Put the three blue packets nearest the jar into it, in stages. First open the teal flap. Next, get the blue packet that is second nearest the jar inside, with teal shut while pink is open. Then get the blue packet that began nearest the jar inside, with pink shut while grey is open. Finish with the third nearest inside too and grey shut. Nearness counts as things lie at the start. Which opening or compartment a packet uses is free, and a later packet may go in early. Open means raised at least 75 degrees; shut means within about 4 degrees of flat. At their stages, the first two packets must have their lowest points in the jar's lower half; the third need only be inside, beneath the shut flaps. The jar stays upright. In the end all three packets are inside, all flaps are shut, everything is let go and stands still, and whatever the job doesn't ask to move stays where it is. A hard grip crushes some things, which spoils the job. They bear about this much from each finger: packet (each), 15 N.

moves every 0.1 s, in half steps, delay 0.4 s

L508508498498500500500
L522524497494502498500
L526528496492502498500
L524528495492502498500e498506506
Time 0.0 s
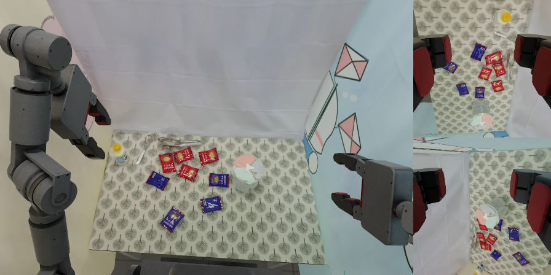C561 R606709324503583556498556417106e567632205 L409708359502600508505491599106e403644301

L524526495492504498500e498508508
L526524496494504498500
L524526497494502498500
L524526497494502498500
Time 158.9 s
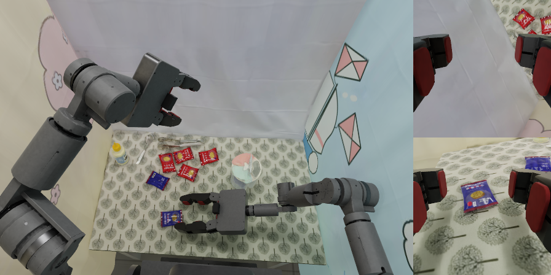C561 R473802318407536506512515598105e592695308 L481685380532582549446558438106e415626273

R498506498504496504500
R498504498504496504500
R498504498504496504500
R498504498504496506500
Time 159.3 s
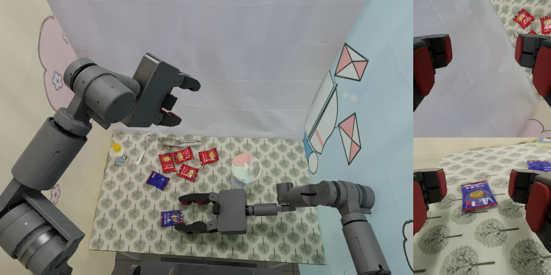C561 R473803318405532504508512599106e592701308 L481685380532582549446558438106e415626273

R498504500504496506500
R498504498504496506500
R498504498504496506500
R498504498504496506500
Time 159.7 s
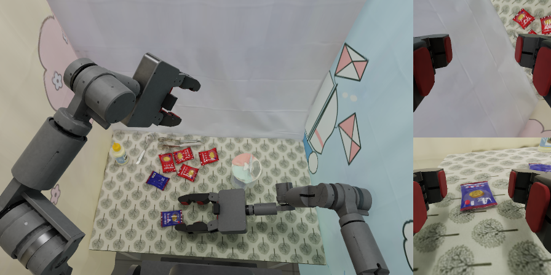C561 R472804318404529502505509600106e592706307 L481685380532582549446558438106e415626273

R498504498504496504500
R498504498506496506500
R498504500506494508500
R500506498506492508500
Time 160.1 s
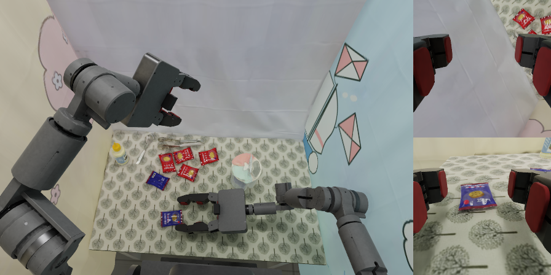C561 R472805318403525500502505600106e592711306 L481685380532582549446558438106e415626273

R500504498504496504500
R500502496
hold
hold
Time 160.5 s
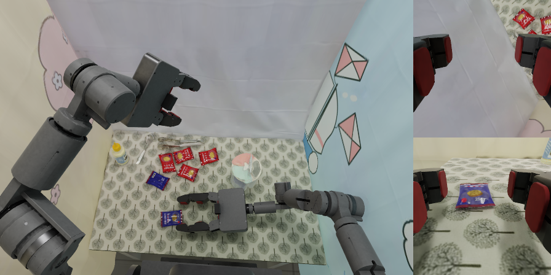C561 R472806319402521498498501600105e592717305 L481685380532582549446558438106e415626273

hold
hold
hold
R500502500500500500485
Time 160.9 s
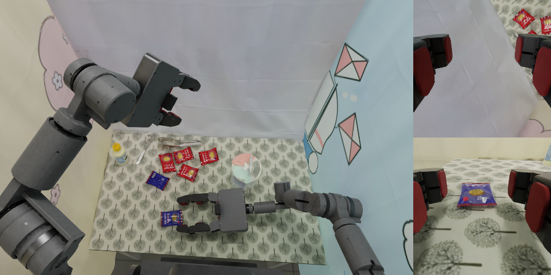C561 R472807318402520497497500600106e592720304 L481685380532582549446558438106e415626273

R498504500500500502483
R498504500
R498504496
R498504498
R500506500500500500506
R500506500
R498504498
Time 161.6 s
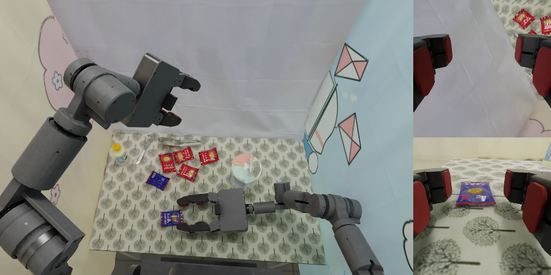C561 R472807318402519497497499600087e592721304 L481685380532582549446558438106e415626273

R498504498500500502505
R498504498
R500506498
R500506500498498500505
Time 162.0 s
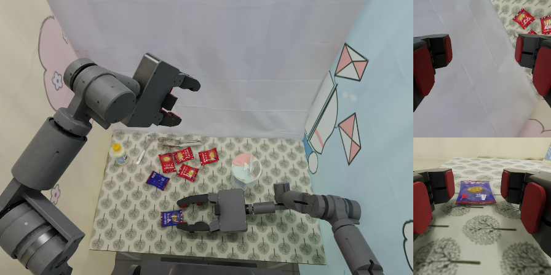C561 R472808318402519497497499600087e592722304 L481685380532582549446558438106e415626273

R498504498
R498504498
R498506498500500502505
R500504498
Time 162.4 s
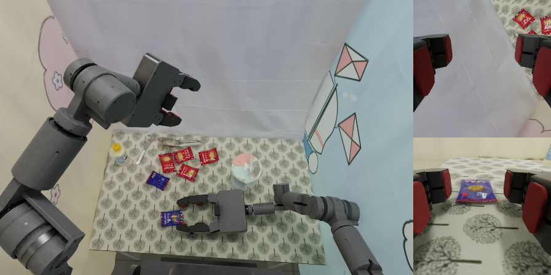C561 R471809318402519497497499600092e591724303 L481685380532582549446558438106e415626273

R500504498
R498506498500500500505
R498506498
R498504498
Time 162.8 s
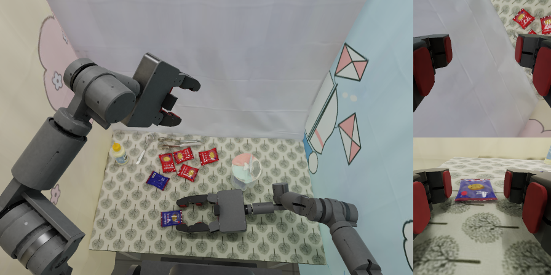C561 R471810318402518496496499600087e591726302 L481685380532582549446558438106e415626273

R500504500500500502506
R500504498
R498506498
R498506498500500500505
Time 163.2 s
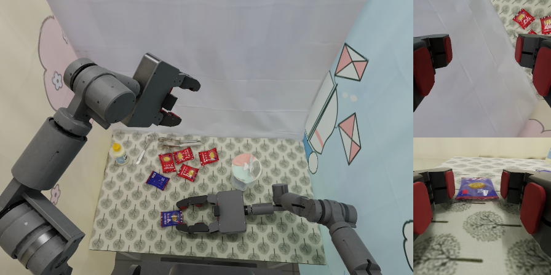C561 R471811317402518496496499600086e591728302 L481685380532582549446558438106e415626273

hold
R500502500
R500504500500498500505
R500504500
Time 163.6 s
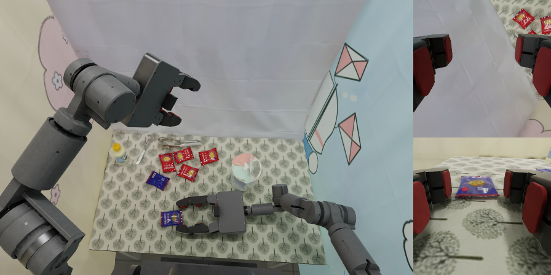C561 R471812317402517496496499600092e591730301 L481685380532582549446558438106e415626273

R500502500
R500504498498500500506
R500504498
R500504500
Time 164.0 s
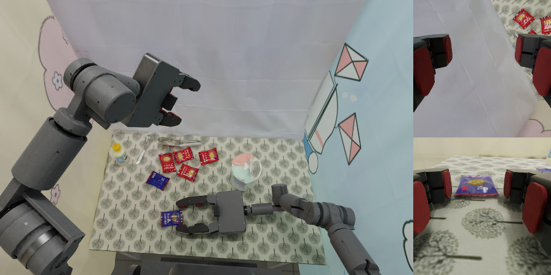C561 R470813318402517496496499600087e590731300 L481685380532582549446558438106e415626273

R500506500
R500506500
R500500500
hold
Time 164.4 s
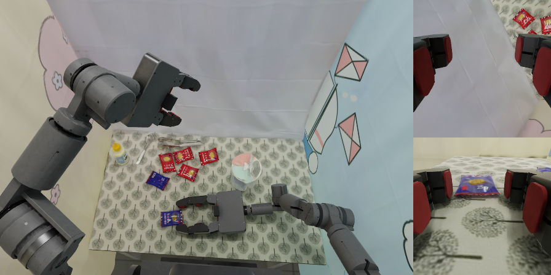C561 R470813318401516496495500600091e590732300 L481685380532582549446558438106e415626273

hold
hold
hold
hold
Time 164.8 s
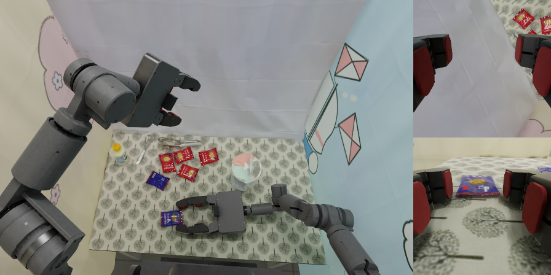C561 R470813317401516495495500600090e590732299 L481685380532582549446558438106e415626273

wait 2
R500504500498500500492
R500506500498500500495
hold
R500502500500500500492
R500502500500500500495
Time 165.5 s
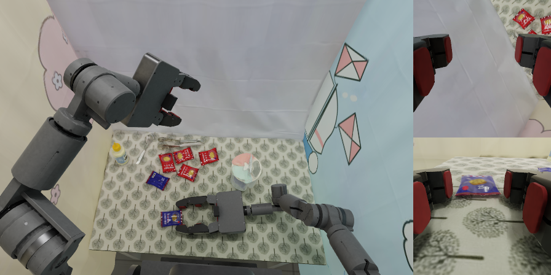C561 R470813317401516495495500600084e590732299 L481685380532582549446558438106e415626273

R500502500500500500492
R500502500500500500492
R500502500498500500492
R500502500498500500492
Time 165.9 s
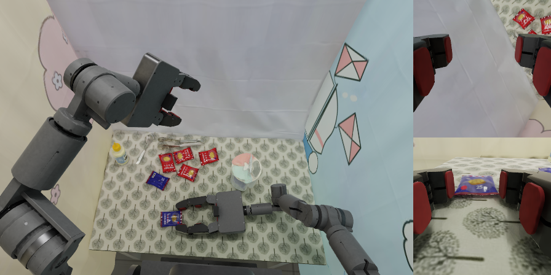C561 R470813317401515495495501600076e590733299 L481685380532582549446558438106e415626273

R500502498500500500492
R502500500500500498492
R500500500500500500492
R500500500500500500495
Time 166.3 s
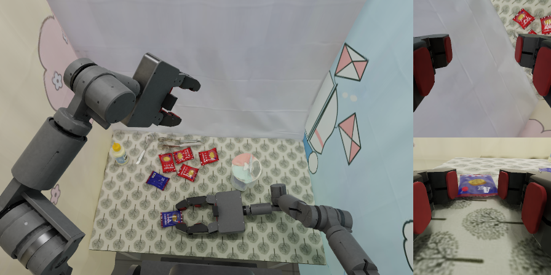C561 R469813317401515495495501600058e589734298 L481685380532582549446558438106e415626273

R500500500500500500495
R500500502500500500506
hold
hold
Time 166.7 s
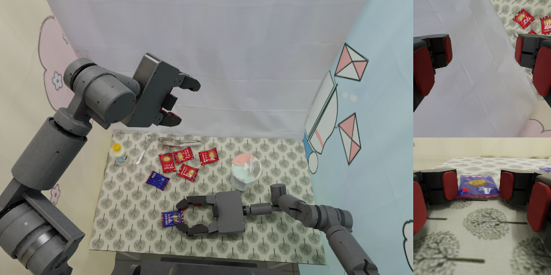C561 R470813317401515495495500600051e589733299 L481685380532582549446558438106e415626273

hold
R500478500
R500456500
R500468500
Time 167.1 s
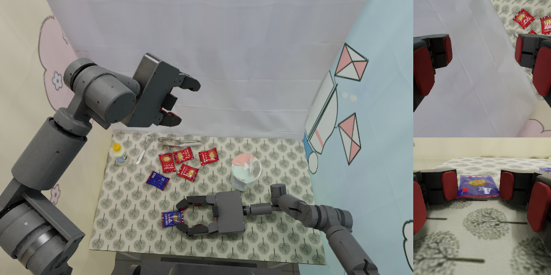C561 R470813317401515495495500600050e589733299 L481685380532582549446558438106e415626273

R500486506
hold
hold
hold
hold
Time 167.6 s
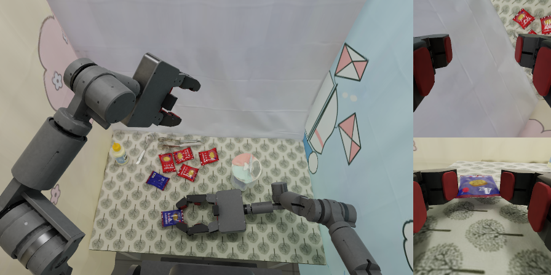C561 R470808317401516494494500600050e590727302 L481685380532582549446558438106e415626273

R500492500514498497500
R500484500532494496500
R502480502538492494500
R504480504536492494500
R506478506536492494500
R506478504536492494500
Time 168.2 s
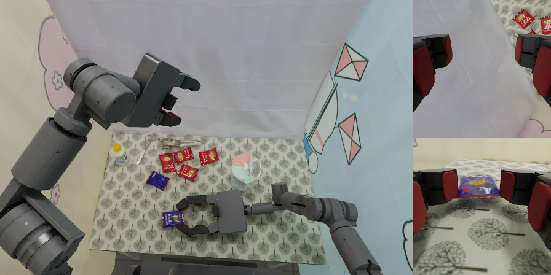C561 R470808316402518494493493600049e590724303 L481685380532582549446558438106e415626273

R508478505536490494506
R512478505536490494500
R514476505536488494500
R516474507536488492500
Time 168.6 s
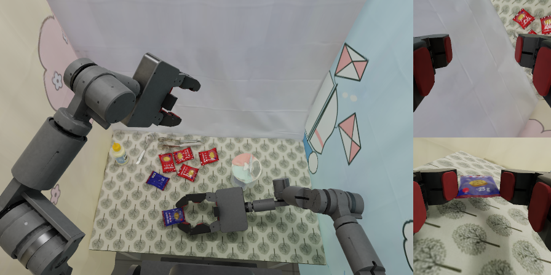C561 R471803317403524494486467593049e590712306 L481685380532582549446558438106e415626273

R521474509536488492500
R523472509536486494500
R527470508536486492500
R529470508534486492500
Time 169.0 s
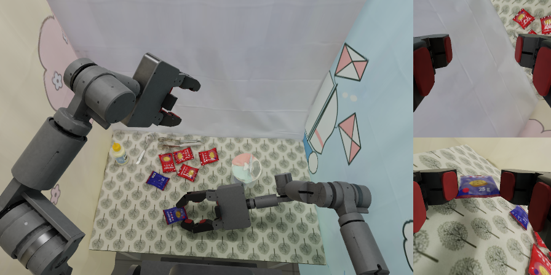C561 R474799317405530494477445580049e590700307 L481685380532582549446558438106e415626273

R535466512534482492500e509436489
R539464512534482492500
R545464509531480490500
R549458511529478490500
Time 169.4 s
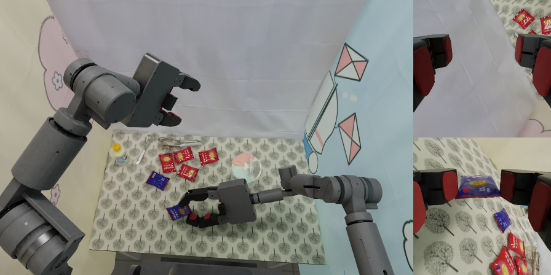C561 R478792319407537493467428561049e590687306 L481685380532582549446558438106e415626273

R555454513529478490500
R557450513529476490500
R559448514525474490500
R565446514525472490500
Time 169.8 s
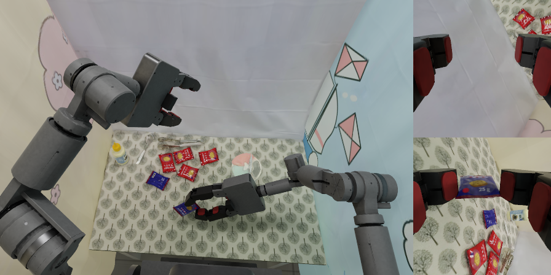C561 R487785320411545490454419537048e591673303 L481685380532582549446558438106e415626273

R567444512523472489500
R569442512523470489500
R567440512521470489500
R567442512519470489500
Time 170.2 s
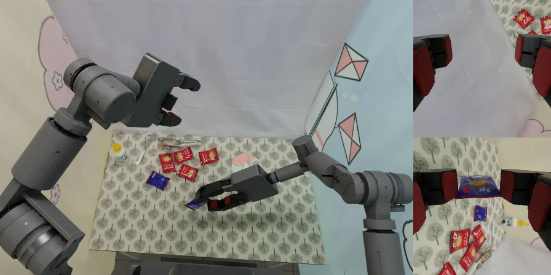C561 R499775323417554484444418510048e591662299 L481685380532582549446558438106e415626273

R563446512519470489500
R563446512521470489500
R559450512521470489500
R555454513521472489500
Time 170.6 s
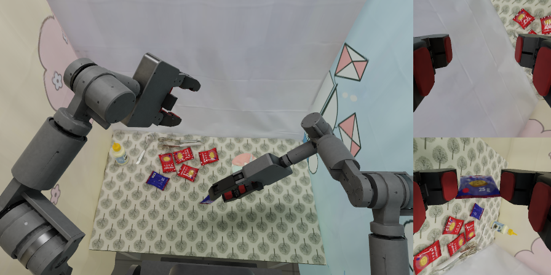C561 R514763326426564477439423484048e591655295 L481685380532582549446558438106e415626273

R553456513521472487500
R551460513521472487500
R547466517523472487500
R547472517523474487500
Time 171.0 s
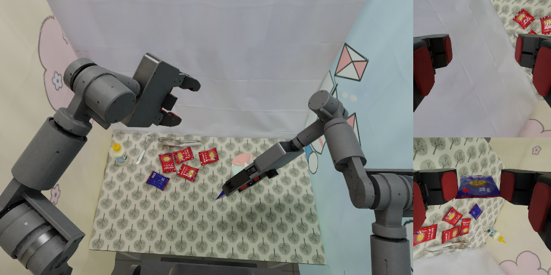C561 R527752330437573473439433459048e591654294 L481685380532582549446558438106e415626273

R535478516521478489500
R525486512517484491500
R523490511514486493500
R517492509510490495500
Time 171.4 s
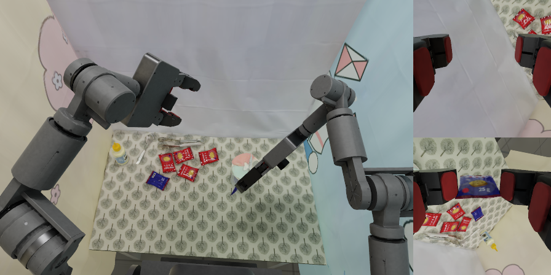C561 R537744333450583475443447437048e589653293 L481685380532582549446558438106e415626273

R517494511514488493500
R521494515517486491500
R523494519517486491500
R515496511510490495506e483496489
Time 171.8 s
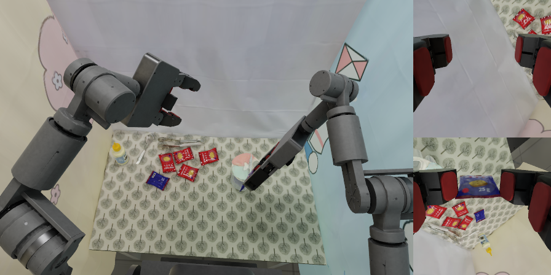C561 R543741336458589480449459424048e587650290 L481685380532582549446558438106e415626273

R513500511512490493500e481494485
R515502515516488493500
R519500517517486491500
R513500513512492493500
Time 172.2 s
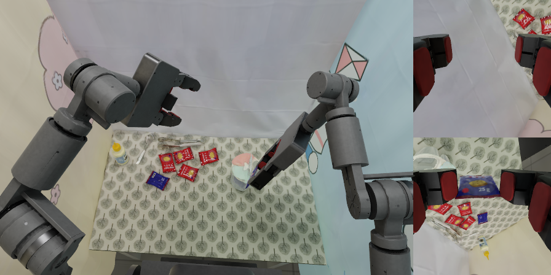C561 R548740339465593486454471416048e584646286 L481685380532582549446558438106e415626273

R513504513510492493500
R515506517514488493500
R515508519516488493500
R515506519514490493500
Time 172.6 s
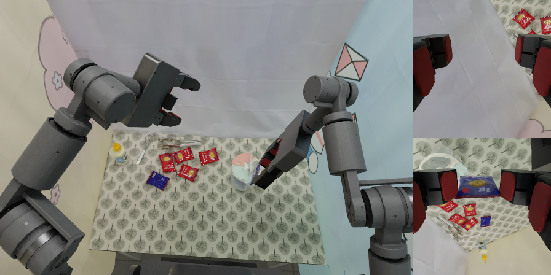C561 R551740341471596493460482410047e580643281 L481685380532582549446558438106e415626273

R513508517512490493500
R513512519512490493500
R513514521512490493500
R513514519512492493500
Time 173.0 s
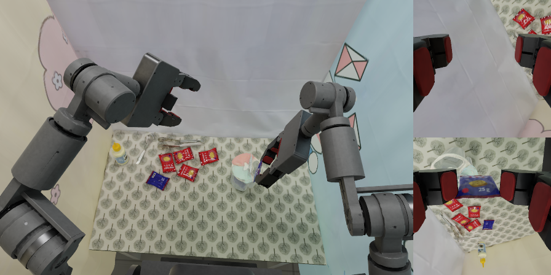C561 R554742344476597500467492406047e577640277 L481685380532582549446558438106e415626273

R511514517510494495500
R509516519510492495500
R509516519508492496500
R507510512506496496500
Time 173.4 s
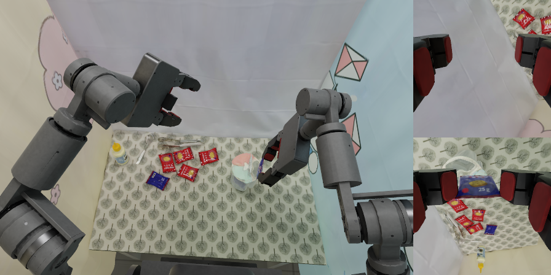C561 R556745348480598507474501404047e574639273 L481685380532582549446558438106e415626273

R505512510504496498500
R507514514504496498500
R507514514502496498500
R505512512502496498500
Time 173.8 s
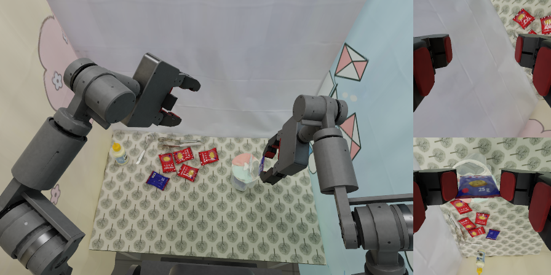C561 R559748352483598512479508403047e571638271 L481685380532582549446558438106e415626273

R504512508
R502510508
R502510508500498500500
R502510506
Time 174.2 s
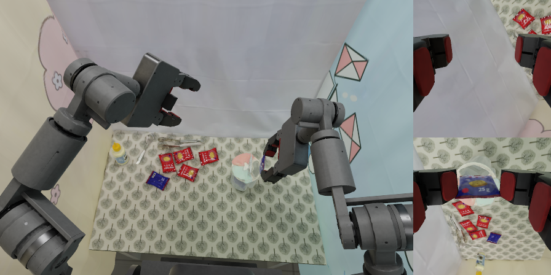C561 R560750355485598514482511402047e570639271 L481685380532582549446558438106e415626273

R502508506
R502506506498498502500
R502506506
R502508506
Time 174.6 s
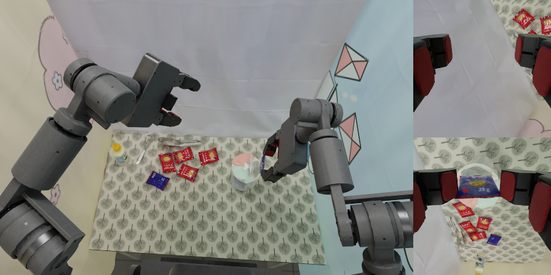C561 R560753356485598514483512402047e571640272 L481685380532582549446558438106e415626273

R500508502
R500504504498500502500
R500504504
R500504502
